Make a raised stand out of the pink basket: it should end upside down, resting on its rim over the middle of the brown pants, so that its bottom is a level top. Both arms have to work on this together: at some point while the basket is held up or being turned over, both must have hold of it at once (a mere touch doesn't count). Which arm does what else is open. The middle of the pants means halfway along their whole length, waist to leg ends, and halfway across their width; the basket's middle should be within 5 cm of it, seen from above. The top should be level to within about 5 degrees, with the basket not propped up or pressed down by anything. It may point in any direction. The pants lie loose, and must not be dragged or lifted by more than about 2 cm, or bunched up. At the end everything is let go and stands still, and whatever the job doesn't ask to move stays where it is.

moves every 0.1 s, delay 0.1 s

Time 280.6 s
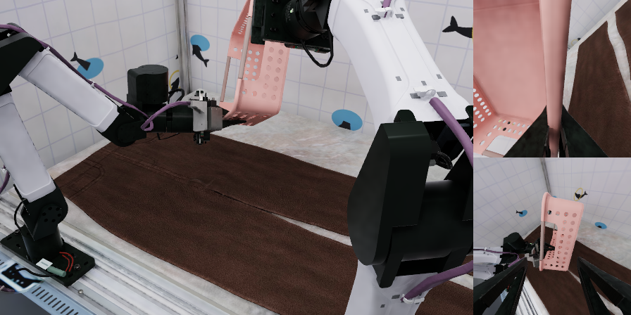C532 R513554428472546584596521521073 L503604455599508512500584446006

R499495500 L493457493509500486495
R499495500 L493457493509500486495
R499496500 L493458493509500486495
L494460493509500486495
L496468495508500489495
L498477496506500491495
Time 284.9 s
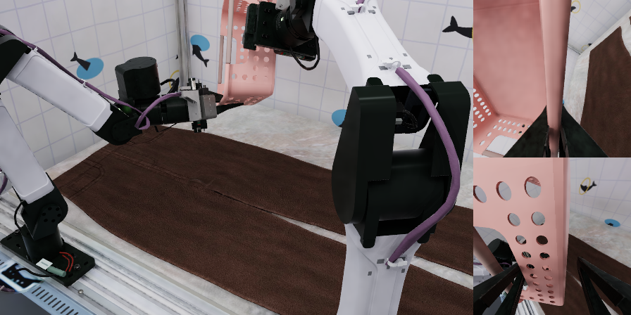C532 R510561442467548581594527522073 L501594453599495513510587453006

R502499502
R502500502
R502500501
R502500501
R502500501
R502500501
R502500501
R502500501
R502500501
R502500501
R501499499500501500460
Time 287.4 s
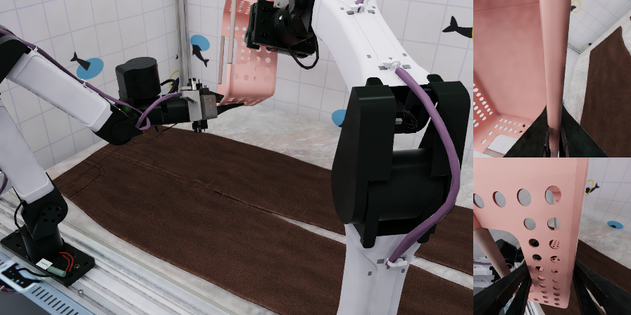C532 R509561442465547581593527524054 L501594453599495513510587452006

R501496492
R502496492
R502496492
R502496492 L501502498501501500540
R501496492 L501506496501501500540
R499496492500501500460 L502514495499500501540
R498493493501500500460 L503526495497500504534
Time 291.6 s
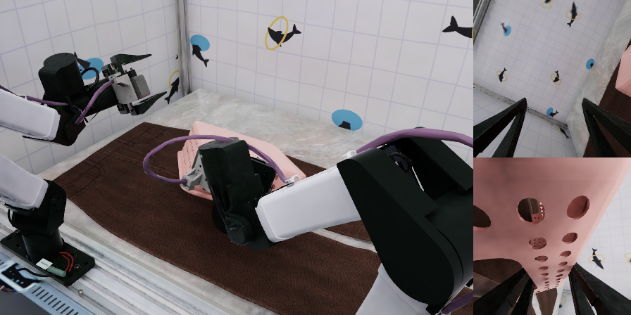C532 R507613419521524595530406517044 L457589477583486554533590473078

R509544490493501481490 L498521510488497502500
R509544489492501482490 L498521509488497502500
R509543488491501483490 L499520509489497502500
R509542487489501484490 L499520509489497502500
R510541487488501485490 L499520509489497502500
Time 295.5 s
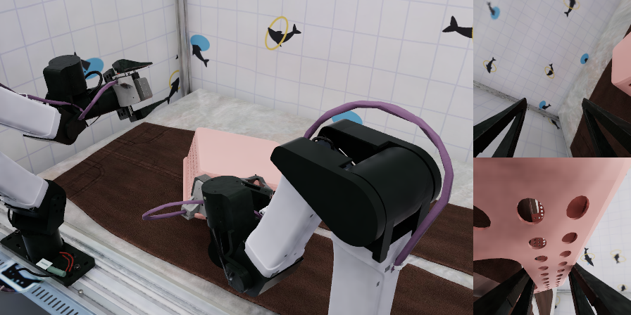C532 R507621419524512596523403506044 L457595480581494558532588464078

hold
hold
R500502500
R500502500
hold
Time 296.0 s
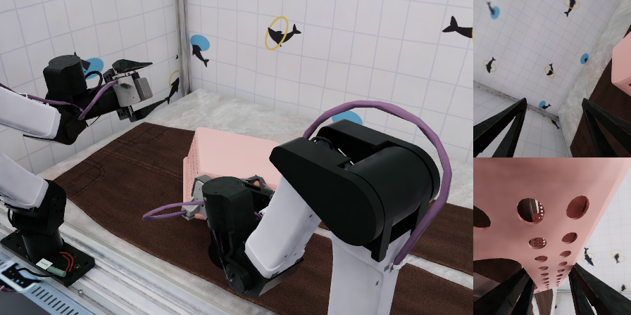C532 R507621419524512596523403506044 L457595480581494558532588464078

R502507497494500495490
R504513495489500492490
R506517493485501489490 L501500499
R507521491482501487490
R507525492482501487490
R508530491483501487490
R508534491484501488490
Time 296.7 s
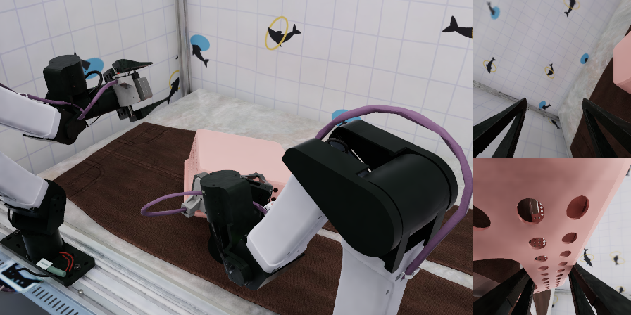C532 R507619419524514596521403509044 L457595480581494558532588464078

R508537490485501488490
R509540490485501487490
R509543490485501487490
R509542490485500487490
R509541490484500487490
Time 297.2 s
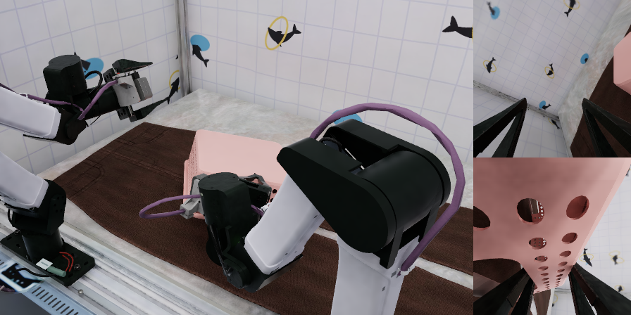C532 R507620418525513596521402508044 L457595480581494558532588464078

R509540491484500487490
R509539491483500487490
R509539491483500487490
R509539491483500487490
R509539491483500487490
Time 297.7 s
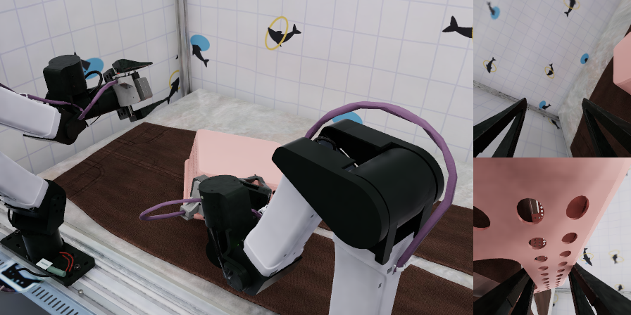C532 R507620419525513596520402507044 L457595480581494558532588464078

R509539491483500487490
R509539491483500487490
R509539491483500487490
R509539491483500487490
R509539491483500487490
R509539491483500487490
R509539491483500487490
R500500500500500500490
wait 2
R500503500
R501493500499502497490
R501482500499504495490
R502476500499508491490
R505472501500513488490
R508477501501516487490
R510481503504517487490
R509487505506514491490
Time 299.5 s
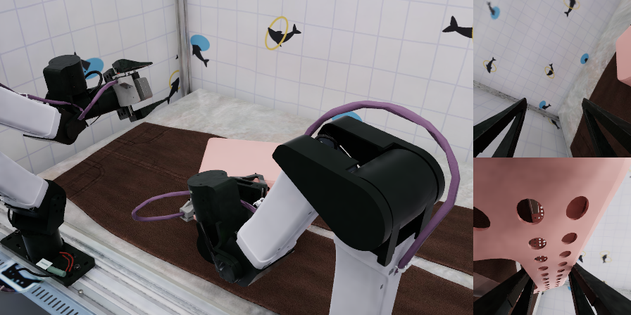C532 R509620418538513592503401513044 L457595480581494558532588464078

R507490505508511496490
R507491504508509498490
R504489503506507499490
R503490502505505499490
R502491502504504499490
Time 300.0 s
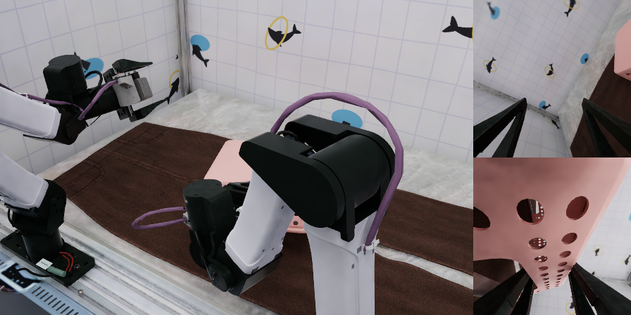C532 R510622419545507589498400509044 L457595480581494558532588464078

R502494502504503500490
R502496502504503500490
R502497502503502500490
R502497502503502499490
R501496501
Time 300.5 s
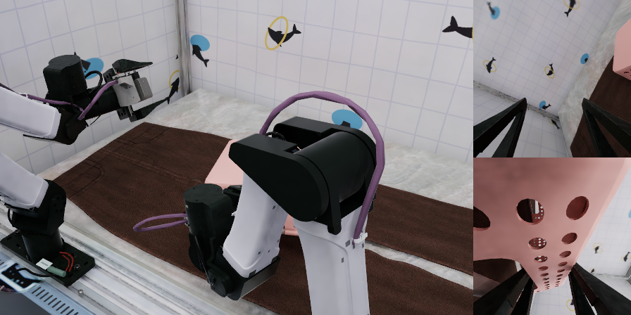C532 R511624419547506588499400507044 L457595480581494558532588464078

R501495501
R501493501
R501493501
R501493501
R501493501
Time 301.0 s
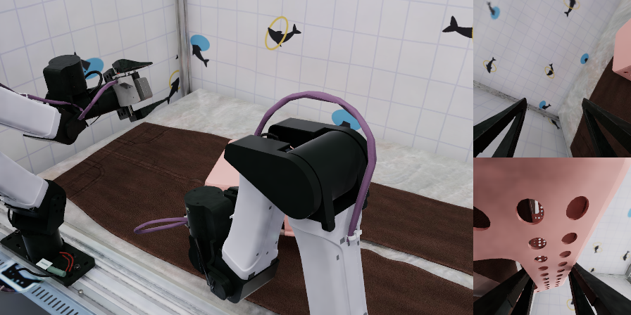C532 R511624419547505588499400506044 L457595480581494558532588464078

R501493501
R501493501
R501494501
R501494501
R501495501
R501495501
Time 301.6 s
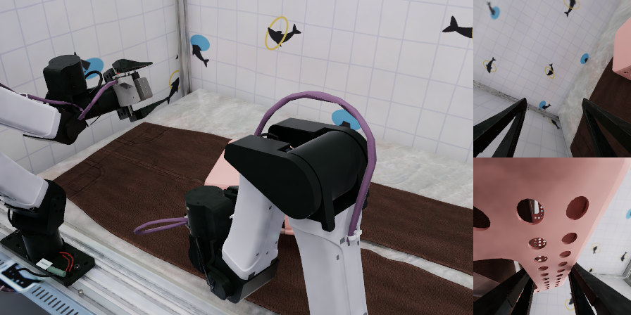C532 R511624419547504588497400507044 L457595480581494558532588464078

R501496501
R501496501
R501496501
R501496501
R501496501
R501496501
R501496501
R501496501
R500496501
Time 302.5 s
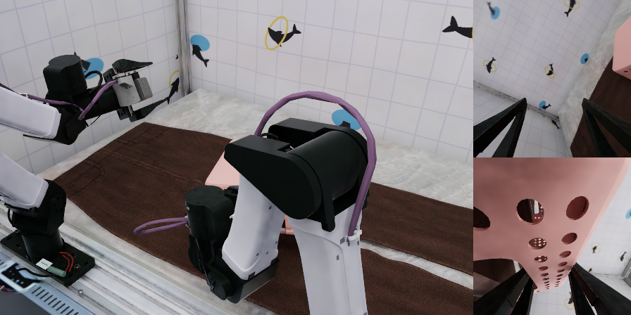C532 R511624419548504588496400507044 L457595480581494558532588464078

R500496501
R500496501
R500496502
R500496502
R499499501500498503523
R499501500499496503523
R498509498496491505520
R496512495495486509500
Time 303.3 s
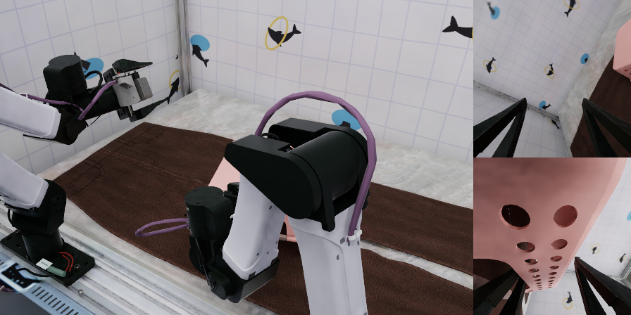C532 R512626418549506587493401511066 L457595480581494558532588464078

R493514494495483512500
R490514496496482514500
R488512498498484513500
R488510498499487512500
R487505499501489512500
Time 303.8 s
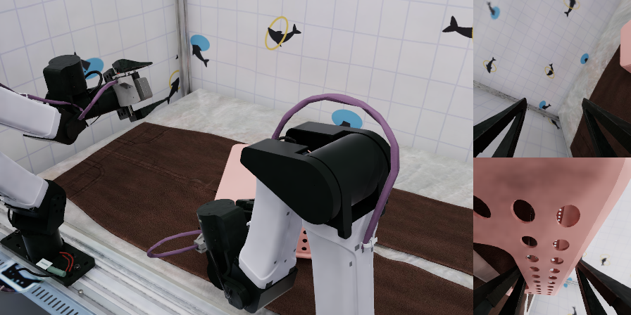C532 R513634415536518591494402521066 L457595480581494558532588464078

R488503499502491512500
R489502500502492512500
R489502500503493511500
R490502500503494511500
R490503499503494511500
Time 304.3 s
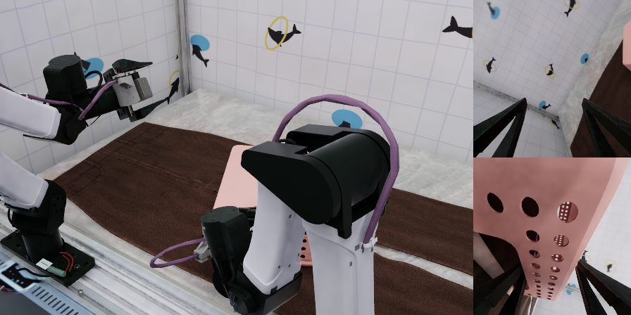C532 R513637414532521593495403523066 L457595480581494558532588464078

R490502500503495510500
R490501501504495510500
R489498502504495510500
R489497502504495510500
R490496502504495510500
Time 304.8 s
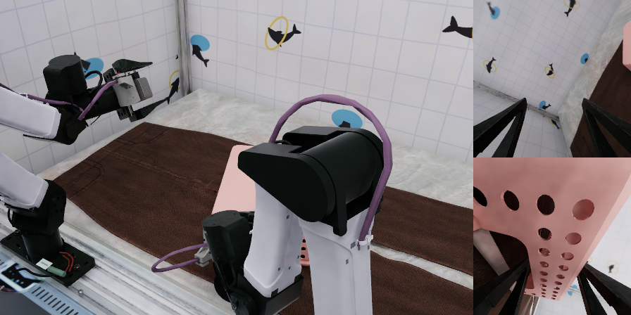C532 R513638414531522593496403524066 L457595480581494558532588464078

R490496502504495510500
R490496502504495510500
R490496502504495510500
R490496502504496510500
R491496502504496508500
R492496501503497507500
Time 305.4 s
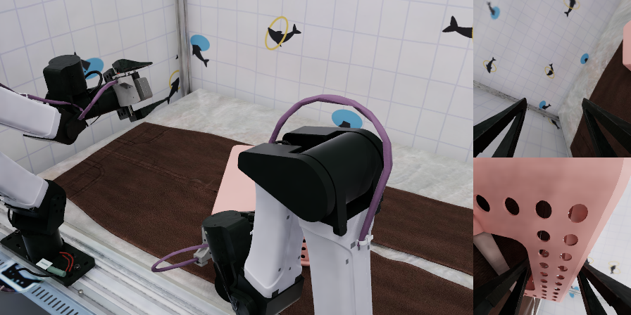C532 R512638414529522593498403523066 L457595480581494558532588464078

R493496501503497507500
R493497501503497506500
R493497501503497506500
R493497501502497506500
R493498501502497506500
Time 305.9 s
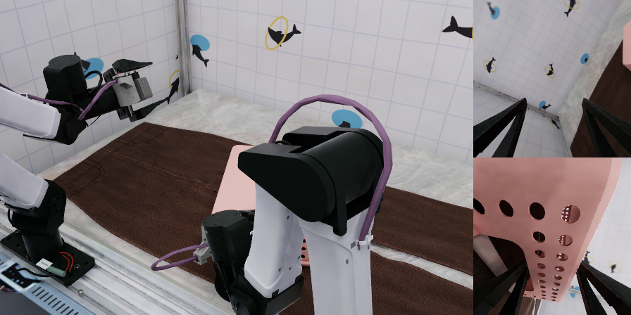C532 R512638414529521593499402522066 L457595480581494558532588464078

R493499501502497505500
R493498501502497505500
R493498501502497505500
R493498501502497505500
R493498501502497505500
R493498501502497505500
R494499500502497505500
R495499500501498504500
R497499500501499503500
hold
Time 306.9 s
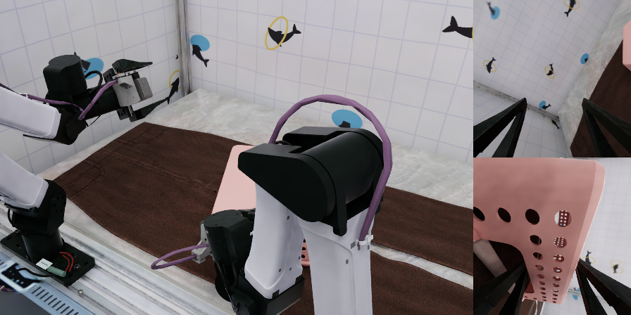C532 R511637414527521594503402521066 L457595480581494558532588464078

hold
R498500493
R497501485
R495500476
R493496471
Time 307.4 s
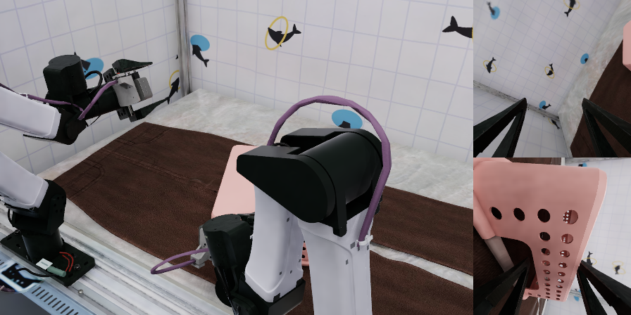C532 R509639409523522595503402522066 L457595480581494558532588464078

R495492469502502501500
R499493470501504500500
R504494474500506498500
R507497482499506497500
R508491481499506496500
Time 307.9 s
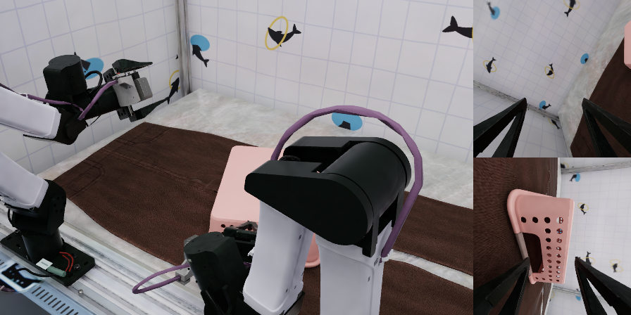C532 R504636401521520596506402520066 L457595480581494558532588464078

R507483479499506496500
R506483482499505496500
R508490490499505495500
R509499496498505493500
R507500498499504494500
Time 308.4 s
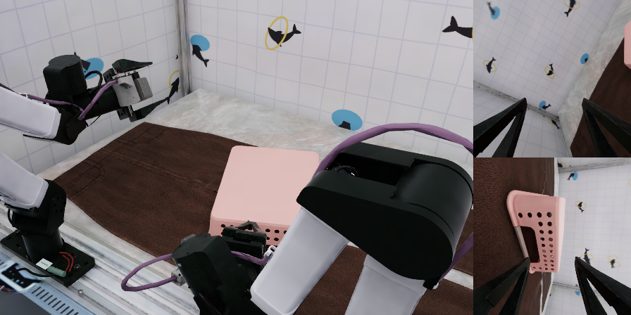C532 R505632396522521595506402520066 L457595480581494558532588464078

R505497499500504496500
R504496499500504496500
R504496499500504496500
R503496499501503497500
R502494500501503497500
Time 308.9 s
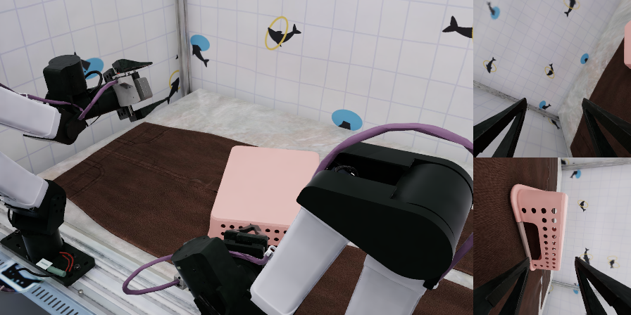C532 R506633396523522595505402521066 L457595480581494558532588464078

R502494500501503497500
R502494500501503498500
R502494500501503498500
R502494500501503497500
R502494500501503497500
R502494500501503497500
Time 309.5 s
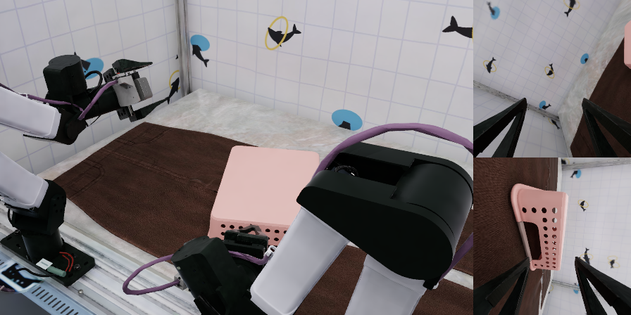C532 R506633396523522595505402521066 L457595480581494558532588464078

R502494500501503497500
R502494500501503497500
R502494500501503497500
R501494500501502498500
R501496500
R501497500
R500497500
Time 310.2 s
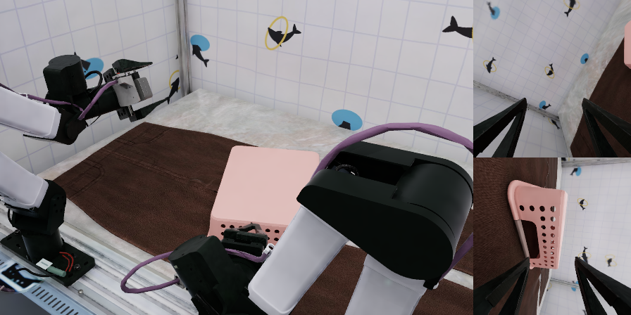C532 R506632396526521594503402521066 L457595480581494558532588464078

R500497500
